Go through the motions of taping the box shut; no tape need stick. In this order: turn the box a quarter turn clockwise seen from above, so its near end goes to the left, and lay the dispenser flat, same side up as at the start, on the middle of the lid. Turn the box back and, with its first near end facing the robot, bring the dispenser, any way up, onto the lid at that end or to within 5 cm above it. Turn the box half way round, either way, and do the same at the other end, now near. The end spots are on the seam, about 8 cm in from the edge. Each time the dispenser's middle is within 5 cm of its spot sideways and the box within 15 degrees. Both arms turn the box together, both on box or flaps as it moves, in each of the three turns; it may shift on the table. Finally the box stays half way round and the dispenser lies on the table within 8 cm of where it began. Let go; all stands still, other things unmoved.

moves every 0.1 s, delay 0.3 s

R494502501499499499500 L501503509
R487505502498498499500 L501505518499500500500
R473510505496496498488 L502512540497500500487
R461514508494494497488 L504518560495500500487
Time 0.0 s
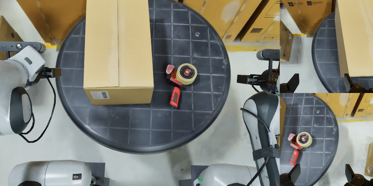C570 R598704339499589545600503497090e579657191 L417699343501587549600499499090e428659193

R448518511491493497479 L506523579493500500477
R440521514489492498490 L507525592491500500489
R435522516488492498479 L508526599490500499479
R433522518488491498488 L508526602490499499489
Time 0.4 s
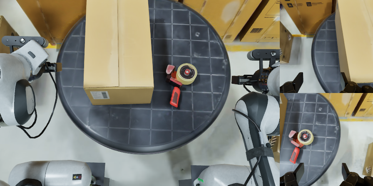C570 R592706340500591542600499501077e579656193 L417702351501587549600500498076e427652201

R432521520488491498478 L508525602491499499479
R431521521488491499489 L508524601492499499489
R430521521487491499478 L508523600493499499479
R429522521487490499488 L508522600493499499489
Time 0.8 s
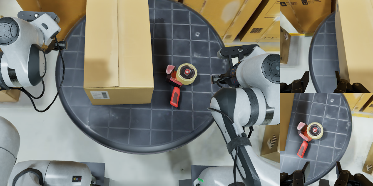C570 R577713342501594534599496510056e582649199 L419709373501591542600501497055e425636226

R428522521487490500478 L508522599493499499480
R427523520487491500489 L508523598493499499489
R429522520487491501479 L508523597492499499479
R430522518487491501489 L508523597492499498489
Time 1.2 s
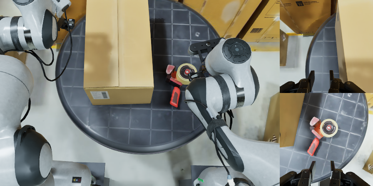C570 R556721347502598522597493523033e582639217 L422719403500594534600501497034e427632264

R435520516487492501482 L508522595492499498480
R440518514487493501491 L507521592493499498491
R452514511489495501489 L506516576495499499488
R462509509491497500500 L505511561496498499500
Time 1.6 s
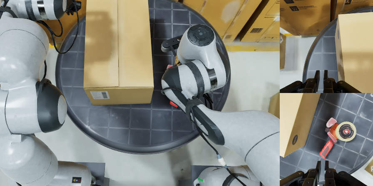C570 R537728352501599512594495534012e579632236 L424727429499596527600502497013e429640293

R477504506494499500500 L503504539498498498500
R487500503496500500500 L502497523499498498500
R494497501 L501493511500499497500
R497496499 L501491504500499497500
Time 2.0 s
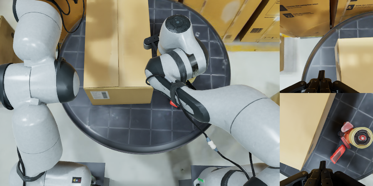C570 R523733356500600503591499541000e576631251 L426734449498598521600503497000e430656314

R497496499 L501492501500499497500
R498496498 L502494501499499497500
R497497499 L502496500
R498498500 L502498501
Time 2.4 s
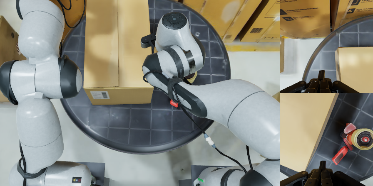C570 R522734357499600501591500541000e575631254 L426734453498598522600502497000e430661318

L501501502
L501502502
R500502501 L500503502
hold
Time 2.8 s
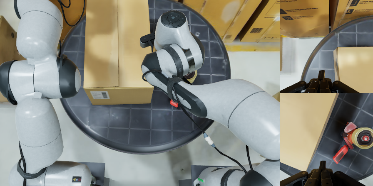C570 R521732356500600500591500541000e575631254 L427732453500598521600500498000e430661319

hold
hold
L500498499
hold
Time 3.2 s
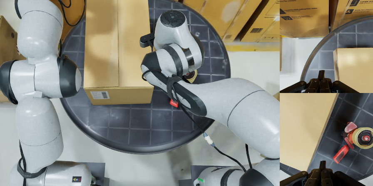C570 R521733356500600499591501540000e575631255 L427733453500598521600500498000e430662319

hold
hold
hold
R501509500 L501508499
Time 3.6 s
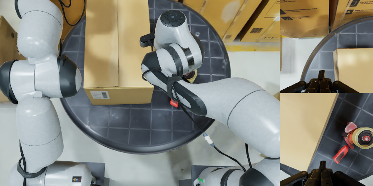C570 R521733356500600499591501540000e575631255 L427733453500598521600500498000e430662319

R500518501 L503517499
R498534501 L506533499
R496547502 L509547501
R491543501 L514542502502500500500
R487532499 L517532503
R485517499 L517517502
R486506499 L515505502503500501500
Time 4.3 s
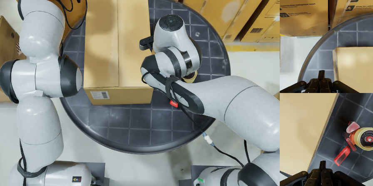C570 R520739356500600499592501540000e575631258 L428739453501598519600500498000e430663320

R488500498 L509500502503500501500
R487499497 L503499503503500501500
R478500491 L500500504504500501500
R470500486 L500500507504500501500
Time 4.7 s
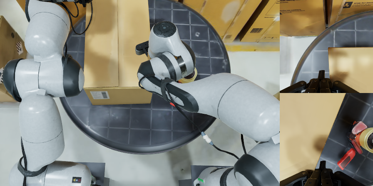C570 R517747356500600498592501540000e574632263 L433747454502598520600499498000e431665321

R456500478502499506500 L501501510505500501500
R447501473502499511500 L501502512505500501500
R435501467502500517500 L506503514506500501500
R430502461501501521500 L510504516506500500500
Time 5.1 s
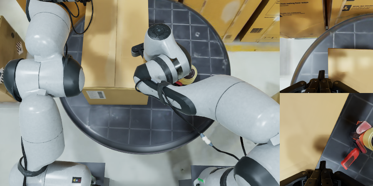C570 R512746353500600499592500540000e573632262 L433747455502598522600499498000e431665321

R427502458502501523500 L520504516505501500500
R427501457503500525500 L528503516505501500500
R431500461504499521500 L540502515504501499500
R436500466505499516500 L548502514504501499500
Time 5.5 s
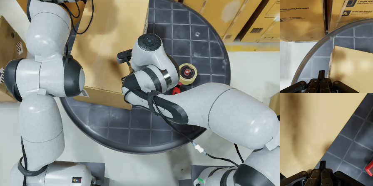C570 R492746345485599499591514540000e571632261 L434746458502597526600499499000e432666322

R452500477504500510500 L544502511503501499500
R464501487503501506500 L536503509
R489501498501502504500 L513502506
R507499506501502503500 L492501504
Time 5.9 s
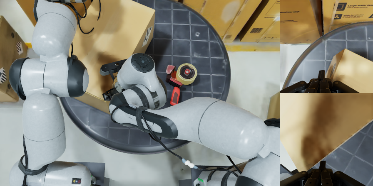C570 R470746333467594502586529542000e570632259 L444746460504596528600497498000e434667323

R527497519501502502500 L471499492
R542496529502501501500 L457498480500500501500
R553496549503501498500 L451498455498501501500
R558494562503500496500 L451496432496503501500
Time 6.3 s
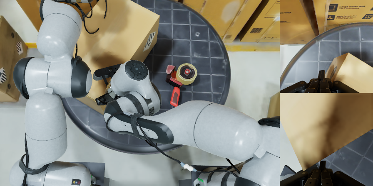C570 R465747330465594503586531542000e568632259 L449747461504596529600496498000e436668323

R558493571503500494500 L454494415495503501500
R554493575504499493500 L456493404494504501500
R549495578503498493500 L457493399494504501500
R544500578502498494500 L457495398495504501500
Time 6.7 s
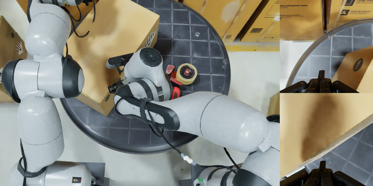C570 R479747345467594505587528539000e570632262 L434748454503597526600497501000e431661318

R542502580501497494500 L457497400495503501500
R542503581501497494500 L457498401496503501500
R541503582501497494500 L458498403496503501500
R541501582502497494500 L458498405496503501500
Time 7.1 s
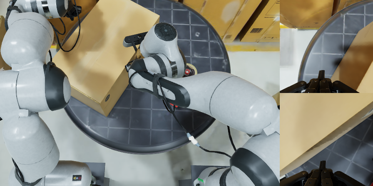C570 R494744364474596509590521539000e572633267 L420746433502598519600498500000e427648305

R540500582502497494500 L458498405496504501500
R540499582502497494500 L457498405496504502500
R540499582501497494500 L457497404495504502500
R541499583501497494500 L457497403494504503500
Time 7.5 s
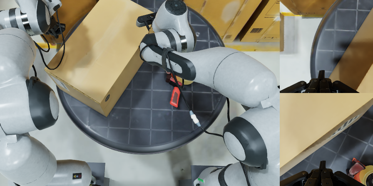C570 R511745391482598511591512539000e572638283 L404745405502599511600498501000e424637287

R538499585502498494500 L464497402494505503500
R535499588503498494500 L472498402494505502500
R512501587506497497500 L500500409496505502500
R491503585508497500500 L526502415497505502500
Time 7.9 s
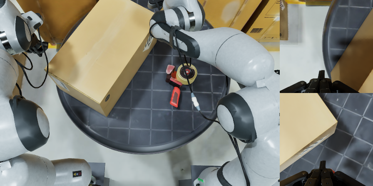C570 R526745413490599512592504538000e572645297 L389745381502600505600498502000e422633272

R463506573511497503500 L553504430499505502500
R444507561513497505500 L568505441500504502500
R445504545512497505500 L561504456501503503500
R454501534511499504500 L549503466502503504500
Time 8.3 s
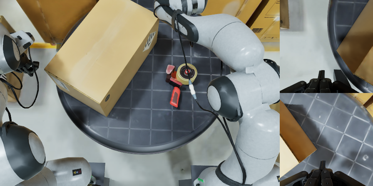C570 R533745434494598517593499538000e571656310 L384745360502600499600498502000e423631258

R475496524507500503500 L527502476502502503500
R489495516504500503500 L512502483502502503500
R497495511503500502500 L503501488501502502500
R500495509 L501502491501501502500
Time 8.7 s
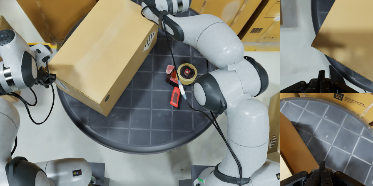C570 R517749449491596528591497541000e565669318 L403746347502600498600498499000e428632241

R501494508 L500502492501501503500
R501494508 L500502492501501503500
R501496507 L500501493501502502500
R501498505 L501499495
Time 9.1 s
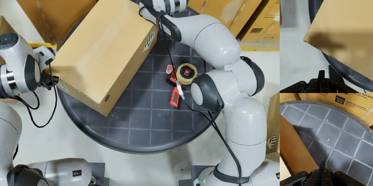C570 R515749450490595529591497541000e564671319 L405746345502600499600498499000e428632238

R501500503 L501498498
hold
hold
R498500499 L499501502
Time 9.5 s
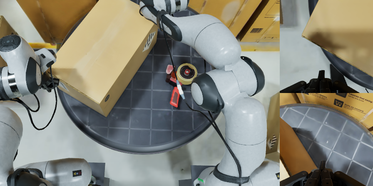C570 R515747452490595531592497540000e564671320 L405746343500600498600500498000e428633236

R498499499 L499502502
L499502502
L499502501
L499501501
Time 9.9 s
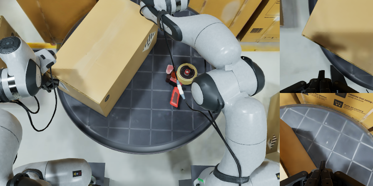C570 R515747452489594531592497540000e564672320 L405746342500600500600500498000e428633234

L499501501
L499501501
R500501492498500499500 L502502507
R499501485496500499500 L505502513
R499501480494500498500 L509502520
R500501475493500497500 L511502526
R500500474493500497500 L510502526
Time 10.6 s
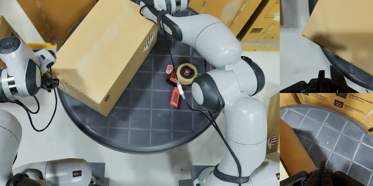C570 R515747452489594531592498540000e564672320 L405746343500600500600500498000e428633234

R500498475494501497500 L508502523
R499498474494501497500 L507502519
R498499473494501497500 L506501517
R500499474494501498500 L502500516
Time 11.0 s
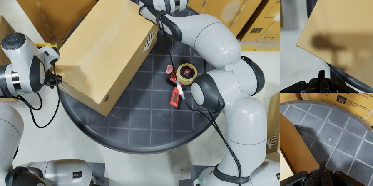C570 R514748450489596527591498541000e564671320 L408746347499600501600501497000e427632238

R504499476494502498500 L499499516
R510499472493502497500 L491499522
R515499467491502496500 L484500528
R519500457488502495500 L473501540
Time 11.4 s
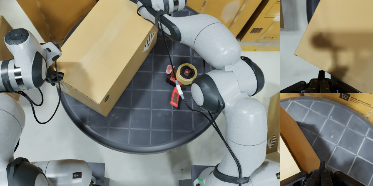C570 R513748447490596525591499542000e563671319 L408747350499600500600501497000e427631242

R523501449485502494500 L464502550
R524501437483502493500 L457503567
R523502428482502493500 L453504581
R518503418485501494500 L456506596
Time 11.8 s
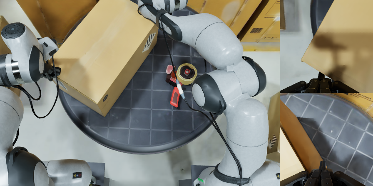C570 R515747443493598520591498542000e564668318 L404746356499600501600501499000e426631249

R514502411487502496500 L460507607499501497500
R508501404490502498500 L471508614498502496500
R503501399492502499500 L481509617498502496500
R494501398494503501500 L494508618499503495500
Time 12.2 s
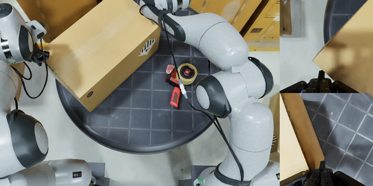C570 R521747429499600508591498542000e566662313 L390745376496600501600504500000e423632269

R488500398496503502500 L504508618500503494500
R487499415497503502500 L513508596500503494500
R487499431498503502500 L519508575501503493500
R500498457499504503500 L512506541500502493500
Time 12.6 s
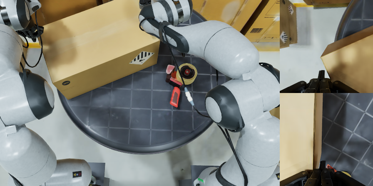C570 R522748411502600502590497543000e568651303 L381745403494600501600506501000e420641294

R512497478499504503500 L502501515499501492500
R523497491499504503500 L493498497499501492500
R530496498498504503500 L485495489499501493500
R525497497498503503500 L489497490499502493500
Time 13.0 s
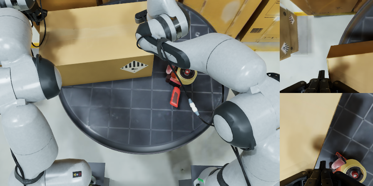C570 R518747393503600501590497544000e569642291 L381747426493600503600507499000e418654312

R517497493498502503500 L498498493499502493500
R508497489499501503500 L507498496500503493500
R502497486499501503500 L512498498500503493500
R502497486499501503500 L512499499500503493500
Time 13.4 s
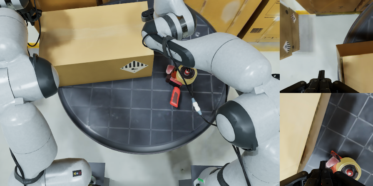C570 R525747395503600501591497541000e570642291 L374746425493600502600507501000e416655312

R502497486498501503500 L512499499500503493500
R503497488 L509499499500503494500
R504497491 L505499499500502496500
R502499495 L502499499
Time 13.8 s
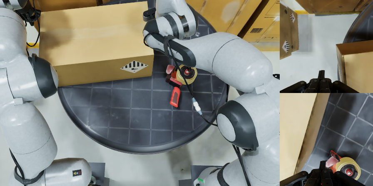C570 R525747394502600500591498541000e571641290 L375746425495600502600505500000e416655312

hold
hold
R499502502
R499501503
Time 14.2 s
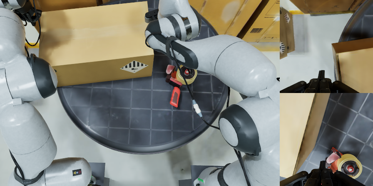C570 R526746392500600500592500540000e571640287 L377746424499600502600501498000e415655312

R499501503
R499501503
R499501503
R499501503
R499501503
R499501503
R502494498500496500514 L499499492
R505487494500493500500 L498497483
R513472483500486500510 L496492461
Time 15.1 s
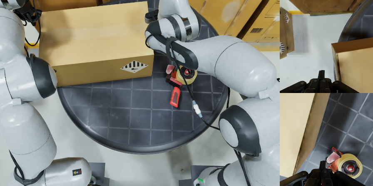C570 R526746391500600500592500540000e571639287 L377746424500600502600500497000e415655312

R522458472500480500500 L494488441
R527455466500479500504 L492483422
R529459462500481499505 L491481409500500501500
R526484464500485499508 L492481402
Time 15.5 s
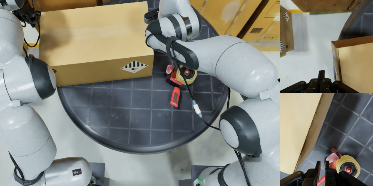C570 R526743391500600500587500549012e572639285 L376745421501600501600499498000e415652308

R522508467499488498500 L492482400
R521539469498488498507 L493483401501501503500
R520560472499487499500 L494484403501502503500
R521575474500486499508 L494486409501502504500
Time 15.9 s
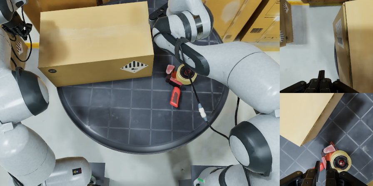C570 R531732386499600501577500564016e575635276 L373740401503600499600497499000e416642295

R521582474500486499505 L494487414502502504500
R519581476500487499508 L495490432502501504500
R518578479500488499500 L496493447502501503500
R515561485500490499500 L497497468501502503500
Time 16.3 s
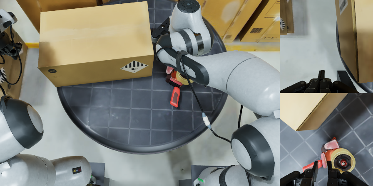C570 R536749378499600500566501575025e575634275 L370733371503600498600497499000e420633270

R513545489500492498500 L496501483501502504500
R510524494501495498500 L495503492500502504500
R508510497501496497500 L494504496500501504500
R507502498501497497500 L493503497500501504500
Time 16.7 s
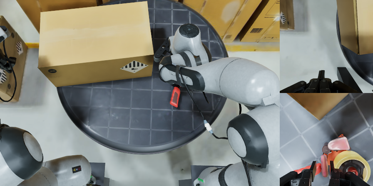C570 R539772372498600499557502582031e575636281 L369730357503600500600497499000e423631255

R507499498501498497500 L493502497500501504500
R506499498501498498500 L494502498500501503500
R506499498501498498500 L497501499
R506499498
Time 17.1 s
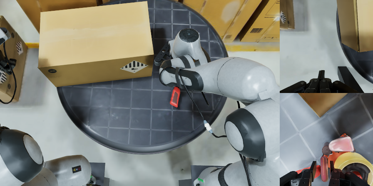C570 R540776371498600499555502583031e574638284 L369730355502600499600498498000e423631254

R504499497
R502499497
R500498497
R500498497
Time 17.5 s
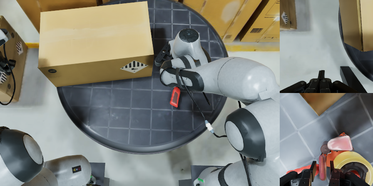C570 R541776371499600499554501584031e574638284 L368731355500600499600500497000e423631254

R500497498
R500497499
R500498499
hold
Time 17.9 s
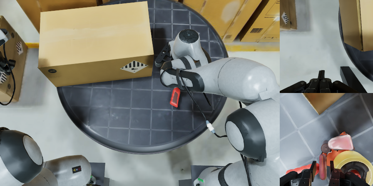C570 R541777371500600499553501585031e575637283 L368731355500600500600500497000e423631254

hold
hold
hold
hold
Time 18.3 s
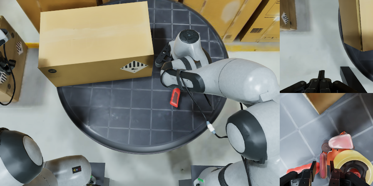C570 R542776370500600500553500585031e575637282 L368731355500600500600500497000e423631254

R499507501
R499513501
R499522501
R499530502
